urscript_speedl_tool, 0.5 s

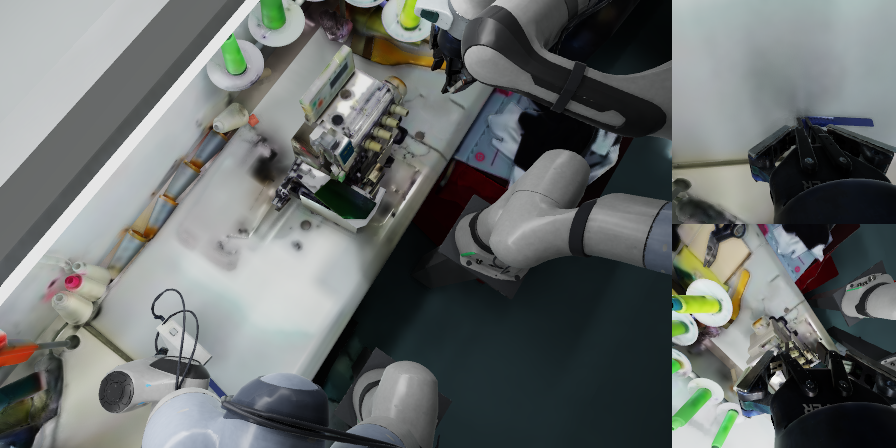R 218 740 463, 1 100 0, 35 0 -94, 52. L -374 1082 -139, 1 100 0, 78 -1 -63, 9. Camera 1098, 0 98 21, 100 0 0

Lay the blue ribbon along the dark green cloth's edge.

speedl(in_tool([0.000, 0.000, 0.000, 0.00, 0.00, 0.00]), a=5) # right
rq_move(106) # right
speedl(in_tool([0.016, 0.054, -0.154, 0.00, -0.03, 0.17]), a=5) # left
rq_move(255) # left
